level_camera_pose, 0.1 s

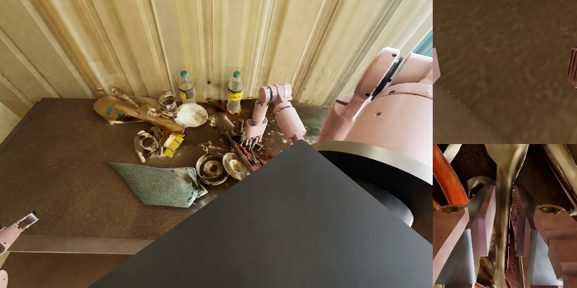R 168 771 529, 0 100 1, 95 0 30, 12. L -693 694 162, -43 65 62, 80 -4 59, 81. Base. Head -35 54. Camera 791, 0 82 58, 100 0 0
R542693382500600501595500530012 L327674290457565562580496559081 B500500500 E500500

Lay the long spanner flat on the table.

R542693382500600501595500530007 L327674291 E501500
